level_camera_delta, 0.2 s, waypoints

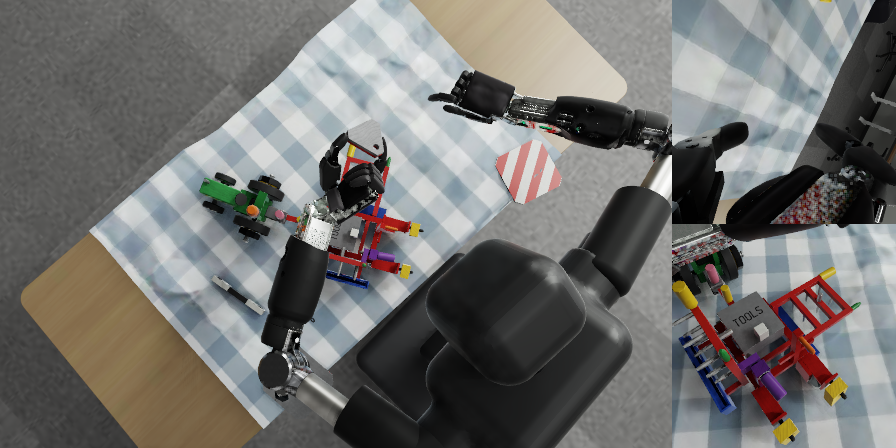R 214 962 350, -69 68 24, -69 -72 8, 51, tips 15 12 147, -2 86 141, -2 40 81, -17 39 79, -33 39 78. L 49 803 227, 16 -44 88, 94 35 0, 61, tips 8 8 147, 22 92 138, 14 40 79, 28 40 75, 44 41 72. Camera 1104, 0 99 10, 100 0 0

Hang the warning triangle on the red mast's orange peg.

R501500500500500500497t500500500i500500500m500500500 L500500500500500500485t500500500i500500500
